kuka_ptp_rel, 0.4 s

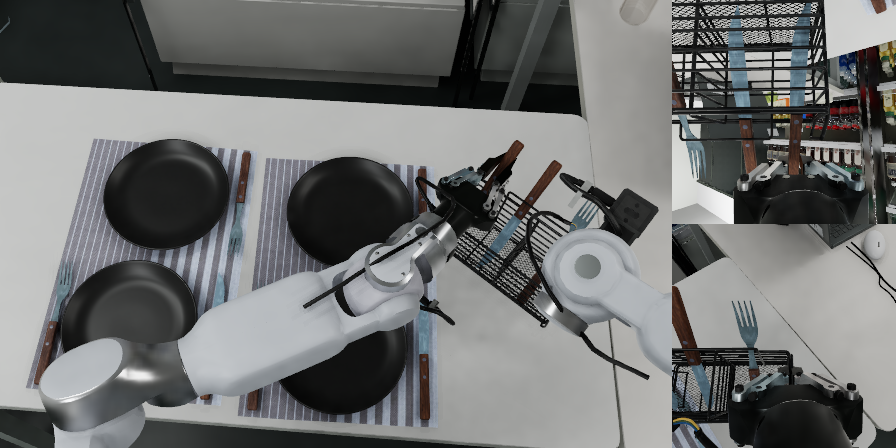R joints 38 39 -75 103 159 2 83, 550 -276 174, 35 -26 -90, -59 -81 0, 3. L joints 2 -72 45 -83 115 -9 26, 688 -160 231, 80 -58 -14, 59 81 0, 15. Camera 147 31 1102, 43 4 -90, 9 -100 0

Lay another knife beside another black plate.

R: GRIP(0.0)
L: PTP_REL {A1 -6.79, A2 -5.02, A3 -3.16, A4 5.48, A5 -3.71, A6 -5.63, A7 -1.21}
L: GRIP(0.0)
